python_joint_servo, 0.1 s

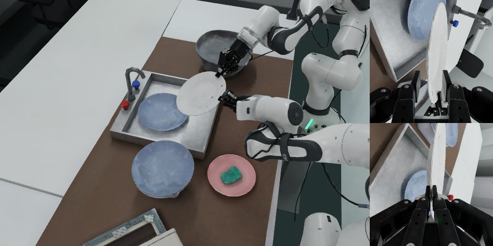R joints 69 -56 -59 -157 -28 165 -100, 461 -213 271, 44 68 -59, 53 33 78, 6. L joints 3 -25 -61 -145 -14 187 -127, 407 -62 280, 70 -48 -53, 63 6 78, 32. Camera 301 799 1192, 19 -60 -77, -96 -29 0
right.servo_j([1.204, -0.970, -1.030, -2.738, -0.484, 2.878, -1.750])
right.gripper.move(0.006)
left.servo_j([0.060, -0.443, -1.058, -2.525, -0.250, 3.268, -2.218])
left.gripper.move(0.032)

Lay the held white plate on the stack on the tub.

right.servo_j([1.253, -0.934, -1.059, -2.701, -0.499, 2.905, -1.779])
right.gripper.move(0.000)
left.servo_j([0.060, -0.449, -1.057, -2.522, -0.257, 3.251, -2.219])
